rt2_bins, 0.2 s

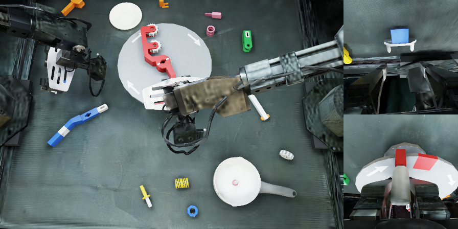R 31 -23 126, 47 8 -88, -16 99 0, 12. L 87 323 60, -2 60 -80, -100 -3 0, 60. Camera -263 -23 776, 33 1 -95, 2 -100 0

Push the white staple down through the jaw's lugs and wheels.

0 128 128 128 128 128 128 255 128 128 127 129 129 128 21
